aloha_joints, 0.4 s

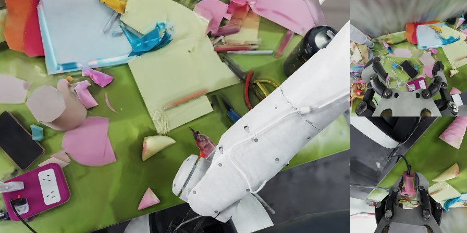R joints 19 -78 -39 -125 -25 -16 56, 196 -50 53, 0 0 -100, 71 70 0, 29. L joints 80 -50 -110 -125 36 -2 -74, 460 343 291, 78 -22 -58, -26 -97 1, 120. Camera 215 2 872, 18 -6 -98, -31 -95 0
[1.400, -0.877, -1.912, -2.179, 0.621, -0.041, -1.298, 1.00, 0.329, -1.369, -0.688, -2.181, -0.434, -0.279, 0.970, 0.24]

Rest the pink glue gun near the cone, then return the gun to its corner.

[1.400, -0.877, -1.912, -2.179, 0.621, -0.041, -1.298, 1.00, 0.241, -1.383, -0.698, -2.120, -0.491, -0.269, 0.974, 0.00]
